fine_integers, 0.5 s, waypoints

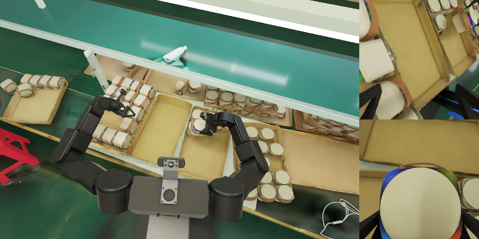R 462 -143 193, 7 65 -75, 99 -13 -2, 84. L 476 281 290, 12 -67 -74, -58 -65 49, 99. Camera -130 -40 1279, 50 3 -86, 6 -100 0
46162,-14275,19341,-19367,-16817,-7094,8374,47642,28094,29026,23449,-6890,4288,9859

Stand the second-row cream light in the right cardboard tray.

47098,-22680,16414,-21150,-16916,-6226,4309,50732,34399,28239,24043,-11672,4252,10000
